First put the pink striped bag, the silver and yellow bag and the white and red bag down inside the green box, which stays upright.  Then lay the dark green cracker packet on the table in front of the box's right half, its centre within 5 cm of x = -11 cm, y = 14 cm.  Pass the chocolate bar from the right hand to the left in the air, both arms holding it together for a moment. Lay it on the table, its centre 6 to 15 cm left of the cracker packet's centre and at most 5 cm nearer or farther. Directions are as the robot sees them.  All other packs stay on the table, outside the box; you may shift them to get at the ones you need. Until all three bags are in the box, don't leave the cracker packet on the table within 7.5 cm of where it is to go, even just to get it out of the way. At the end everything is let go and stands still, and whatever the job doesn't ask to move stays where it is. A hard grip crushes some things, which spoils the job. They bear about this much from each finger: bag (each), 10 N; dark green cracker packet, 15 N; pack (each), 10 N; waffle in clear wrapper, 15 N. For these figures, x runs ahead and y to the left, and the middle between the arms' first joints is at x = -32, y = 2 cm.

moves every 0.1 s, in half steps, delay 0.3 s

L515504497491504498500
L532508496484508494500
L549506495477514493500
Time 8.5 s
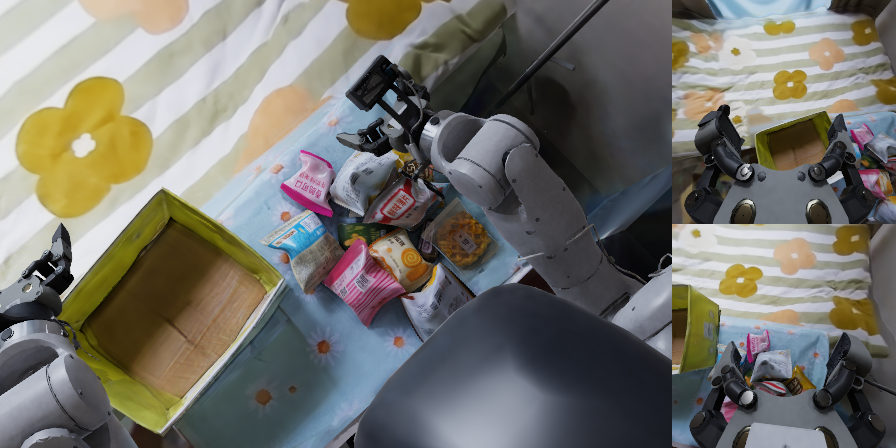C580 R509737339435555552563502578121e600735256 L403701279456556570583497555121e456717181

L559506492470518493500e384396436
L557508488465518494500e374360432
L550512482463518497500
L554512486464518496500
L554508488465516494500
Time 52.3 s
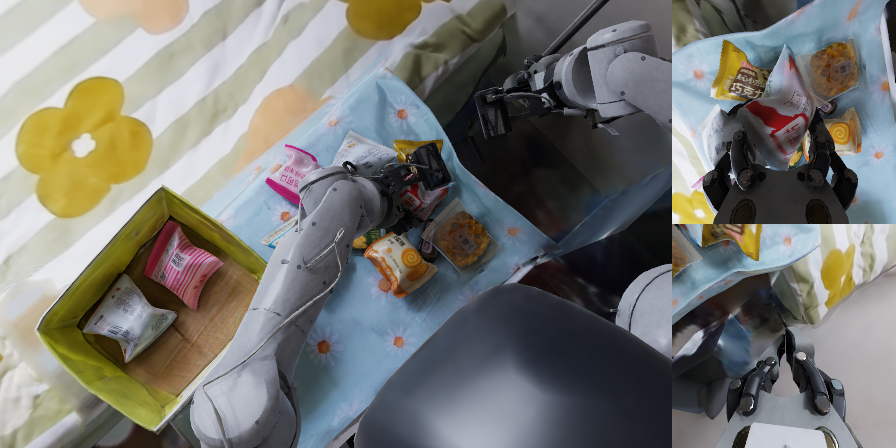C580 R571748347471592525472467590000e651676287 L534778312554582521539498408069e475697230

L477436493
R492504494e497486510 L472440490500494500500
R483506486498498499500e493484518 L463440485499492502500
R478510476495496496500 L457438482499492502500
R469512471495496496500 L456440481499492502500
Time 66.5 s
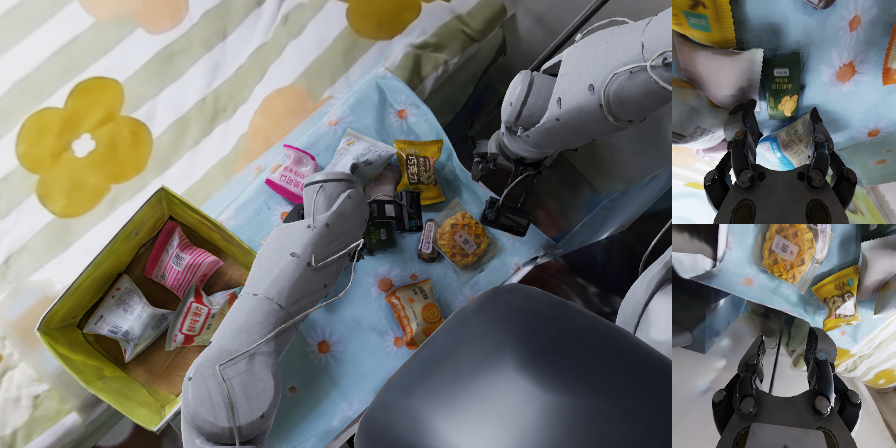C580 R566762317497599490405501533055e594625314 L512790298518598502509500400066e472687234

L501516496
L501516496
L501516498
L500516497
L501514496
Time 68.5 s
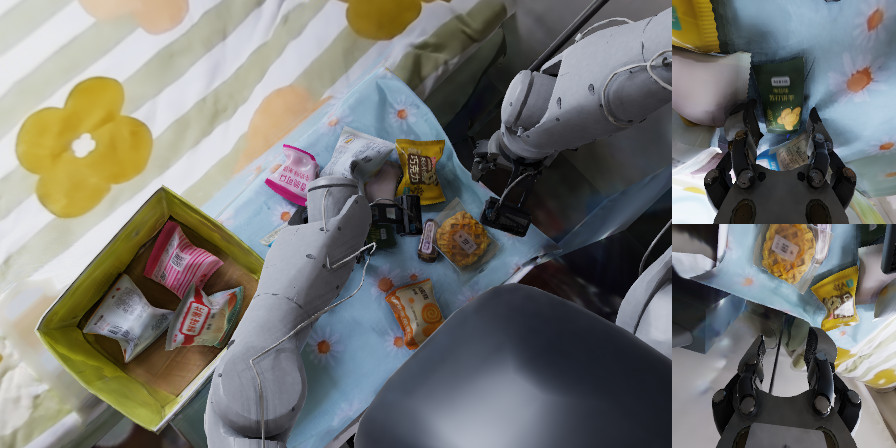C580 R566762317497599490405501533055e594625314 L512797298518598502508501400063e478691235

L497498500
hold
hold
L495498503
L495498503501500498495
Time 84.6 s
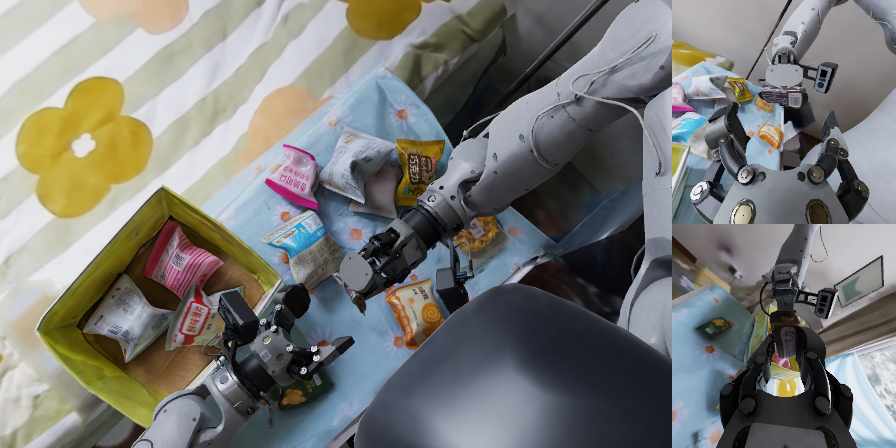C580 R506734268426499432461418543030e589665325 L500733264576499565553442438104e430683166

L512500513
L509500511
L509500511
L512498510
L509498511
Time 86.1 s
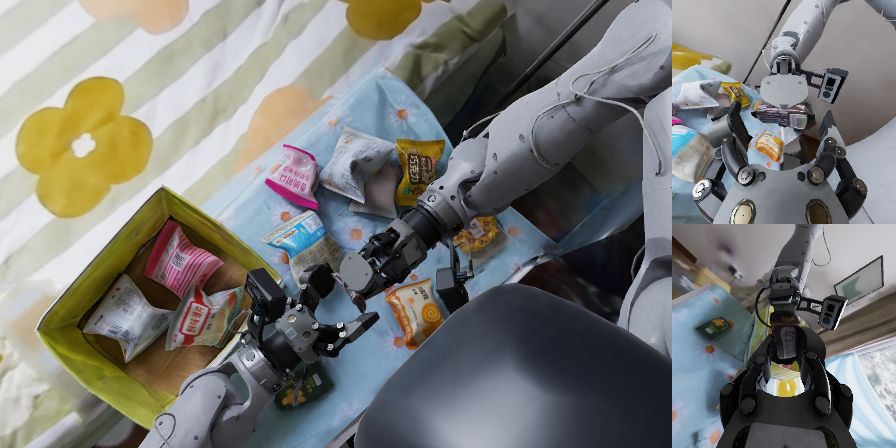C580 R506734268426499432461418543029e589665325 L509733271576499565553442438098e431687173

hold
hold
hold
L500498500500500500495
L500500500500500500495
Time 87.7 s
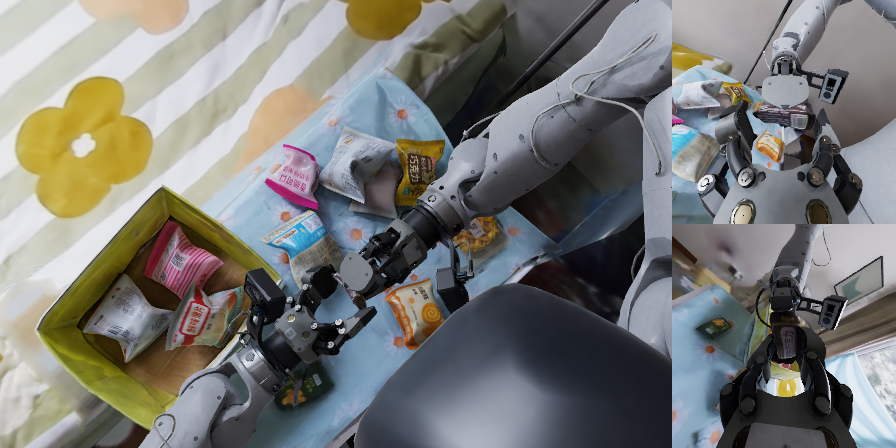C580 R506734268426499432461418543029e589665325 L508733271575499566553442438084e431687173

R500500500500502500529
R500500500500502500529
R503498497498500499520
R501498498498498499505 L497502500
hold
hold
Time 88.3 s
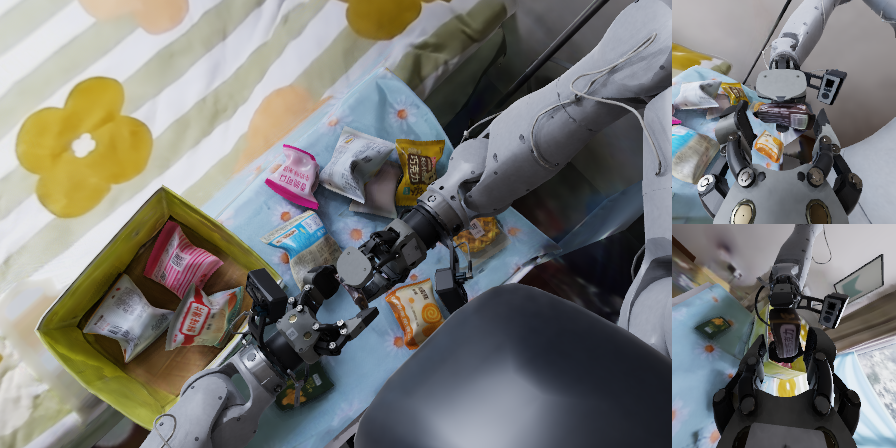C580 R506734268426500433462418543054e589665325 L509732271576499565553442438084e431687173

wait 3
R511500509
R521500518
R535502533 L488502492496502507500
R542502541 L477506481490504515500
R545504543 L466510469483504523500
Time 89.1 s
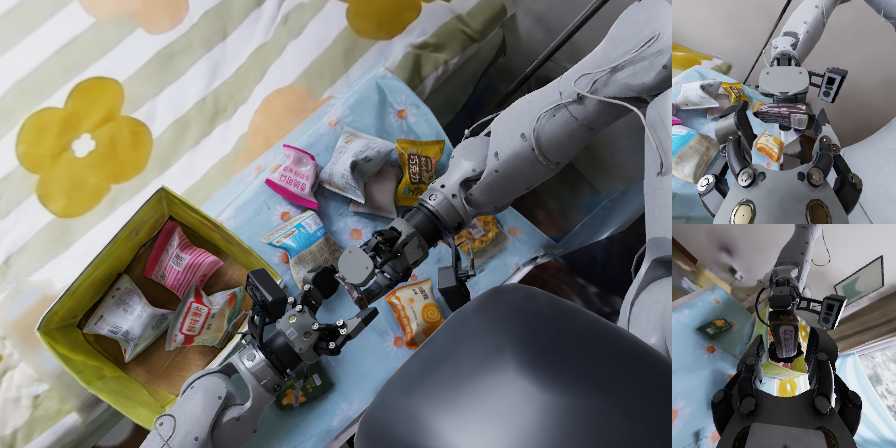C580 R507733268427499432461419543058e589664325 L509733271576499565553442438084e431687173

R545502543 L461516459480504530500
R545502543 L462522455480504533500
R545502543 L468528457481504531500
R546502542 L474536454480504530500
R546502542 L475542452480504530500
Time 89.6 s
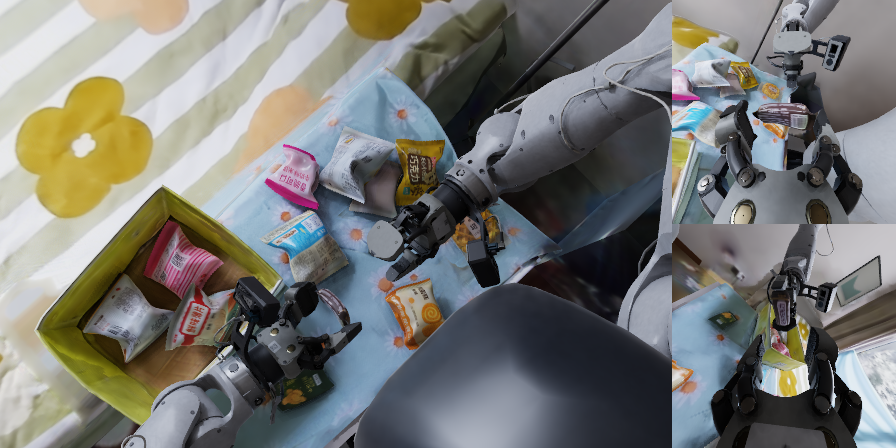C580 R518733278427499432461419543058e599662324 L502736264576522561562445443084e429678166

R526502528 L475544450480506530500
R508502512 L476544448477506530500
L476544451478504532500e505492475
L479542451480506530500e505496478
Re490496502 L479542451480504527500
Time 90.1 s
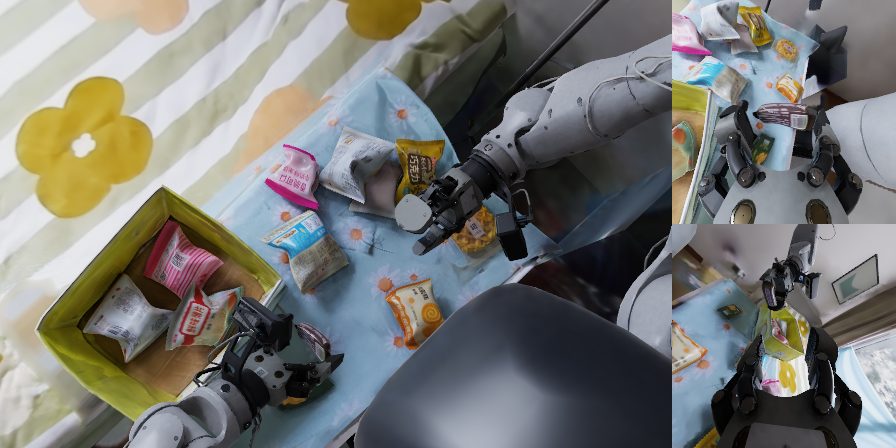C580 R526733286426500432461419543058e607662323 L495746254569550553573454449084e428670159

Re490496502 L477544449480504530500
R503502497 L476544448480506530500
L479544448478506529500
L478544452480506530500
L481542455480508530500
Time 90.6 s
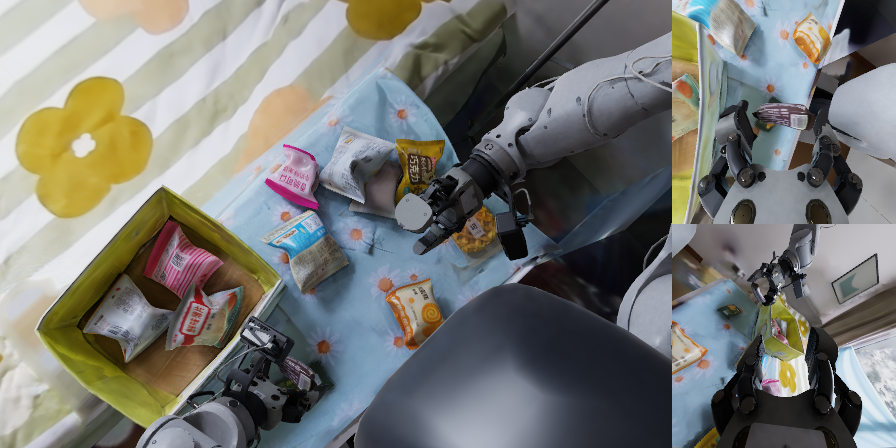C580 R527733286426500432461419543058e606661323 L488759240550578536583468454084e429668155

L478542455480506527500
L477542457481506526500
L472546458482504524500
L470548459483504523500
L464550459481504523500
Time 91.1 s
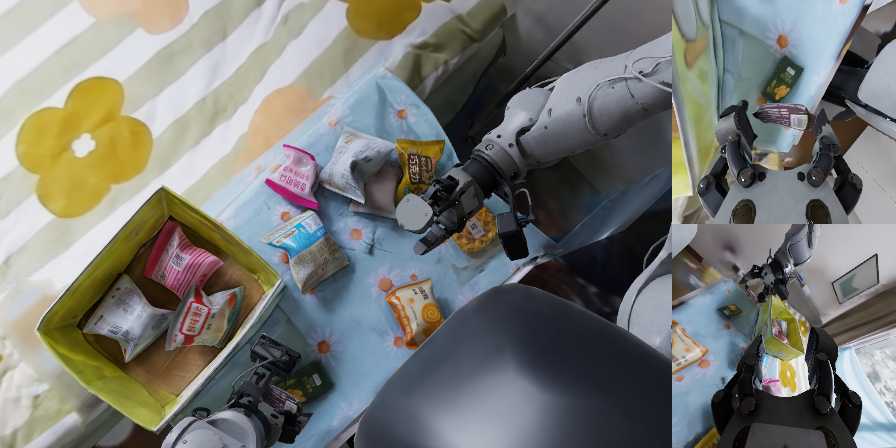C580 R527733286426500432461419543058e606661323 L480771229527594519588484455084e428669159

L464552462481506523500e502528528
L481532479488504514500e502524513
L491532482494500508500
L486536486494500508500
L486540480492502506500
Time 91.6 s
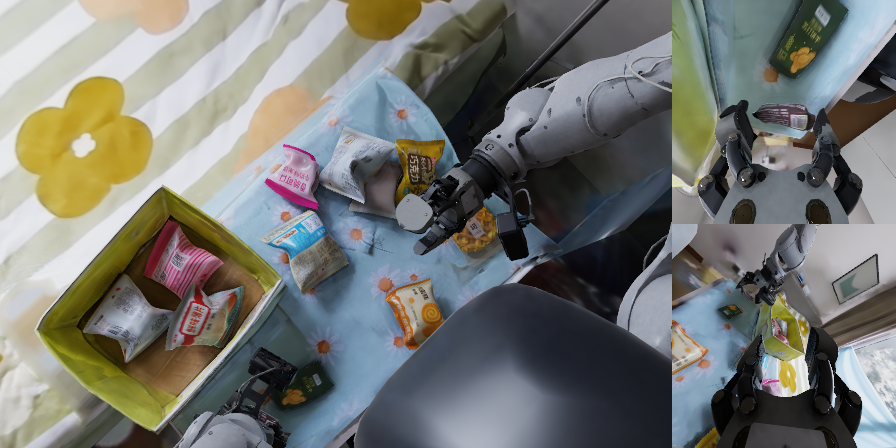C580 R527733286426500432461419543058e606661323 L471782220507600504588495453084e428673166

L493524486496502505500
L499522492
L502522494
L501524493
L501520493
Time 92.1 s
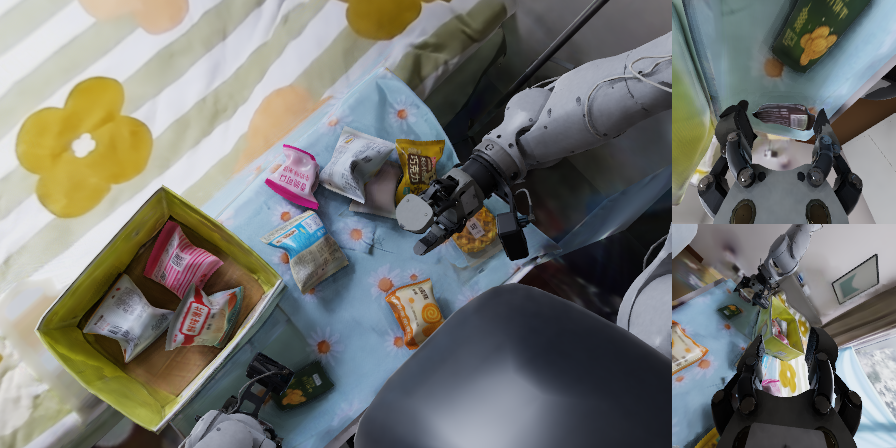C580 R527733286426500432461419543058e606661323 L468789218502600501588499453084e428677168

L501518493
L502516491
L504516493
L502518494
L504512495
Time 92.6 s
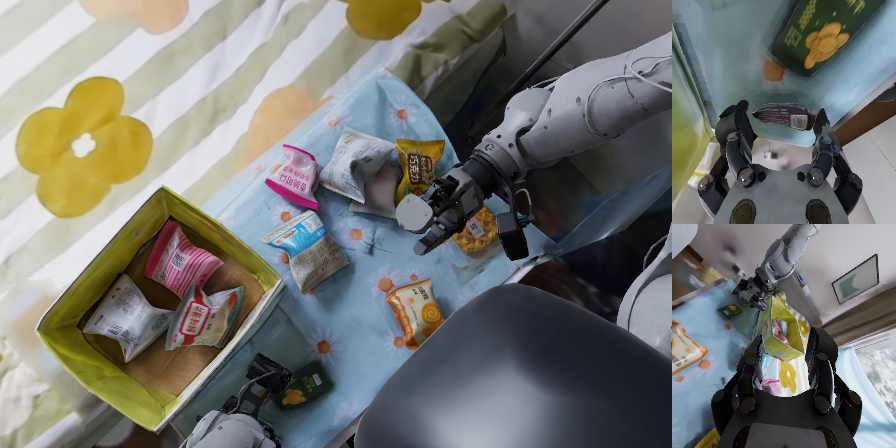C580 R527733286426500432461419543058e606661323 L467794217501600501588499453084e429679169

L504506495
L504502495
L504502495
L504502495
L504502495
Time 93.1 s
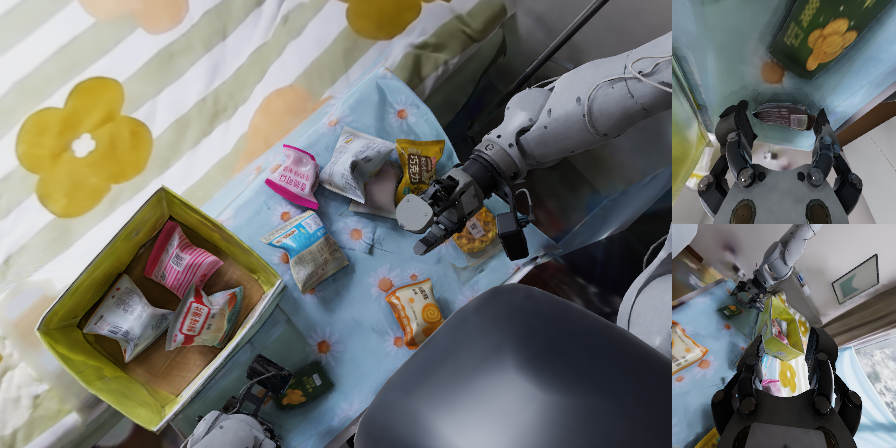C580 R527733286426500432461419543058e606661323 L467796217502600501588499453084e429680170

L503500497
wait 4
L500500500500500500514
L500500500500500500514
L500500500500500500510
hold
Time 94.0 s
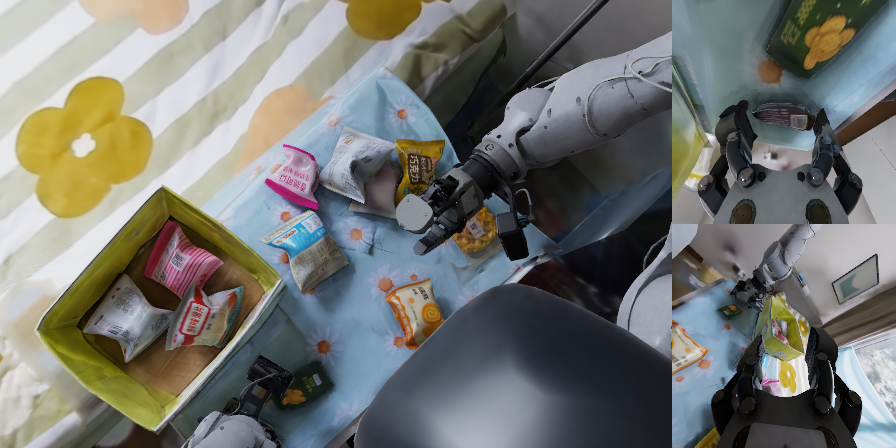C580 R527733286426500432461419543058e606661323 L467796216502600500588499453086e429680170

hold
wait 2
L500476500
L500452500
L497424503
L495406506
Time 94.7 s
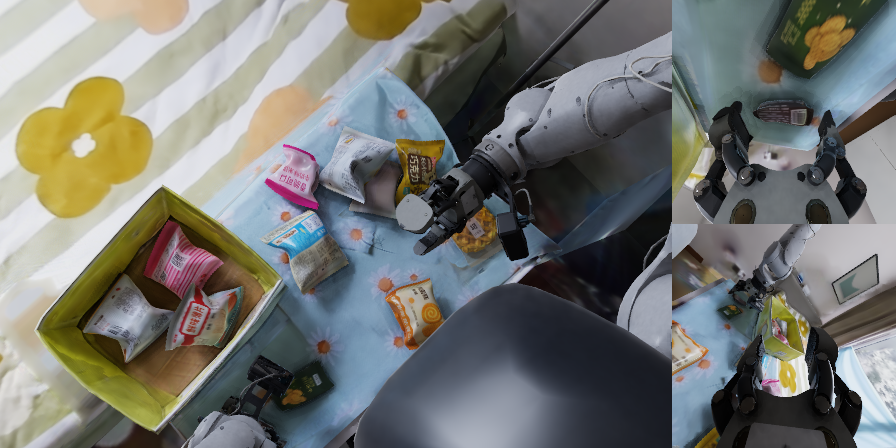C580 R527733286426500432461419543058e606661323 L467796216502600500588499452097e429680170

L495398509
L494398510
L495438509
L495478509e503498484
L496498502e502508491
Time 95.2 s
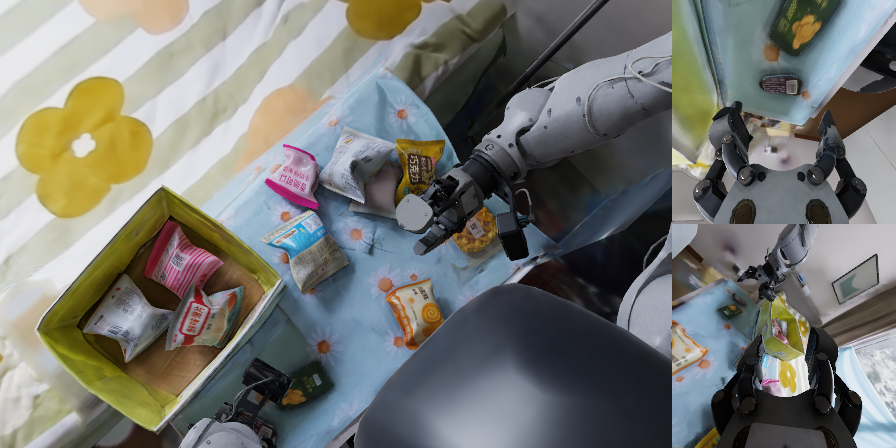C580 R527733286426500432461419543058e606661323 L468775215502600499588497452097e428670162

hold
hold
hold
hold
hold
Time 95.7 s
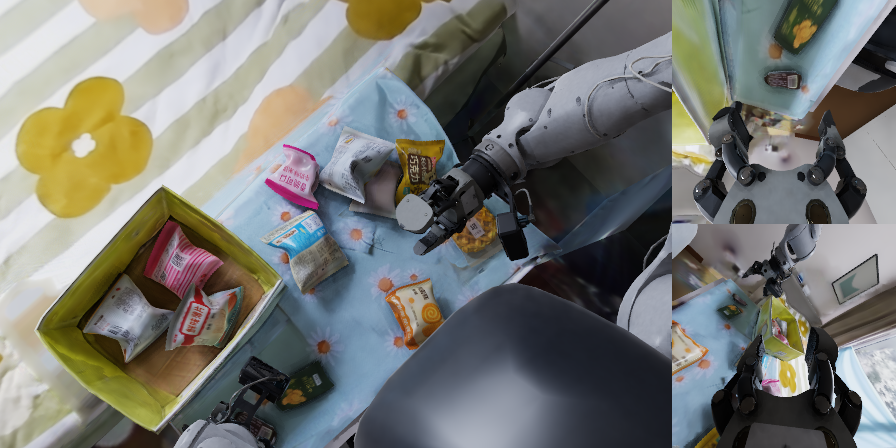C580 R527733286426500432461419543058e606661323 L468770216502600500588498452097e428668158

hold
hold
hold
hold
hold
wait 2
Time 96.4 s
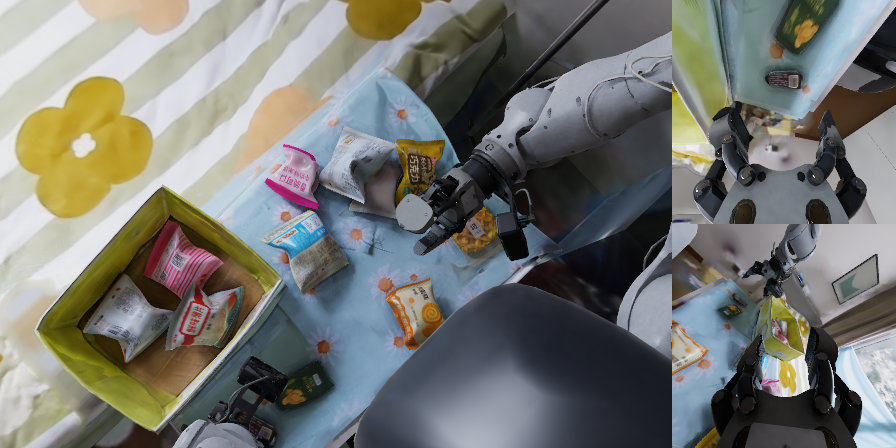C580 R527733286426500432461419543058e606661323 L467770216502600500588499452097e428668158

hold
hold
hold
hold
hold
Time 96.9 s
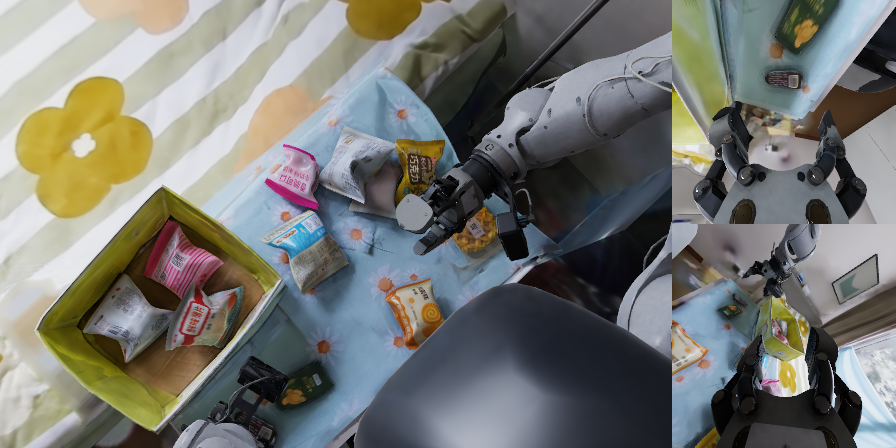C580 R527733286426500432461419543058e606661323 L467770216502600500588499452097e428668158

done
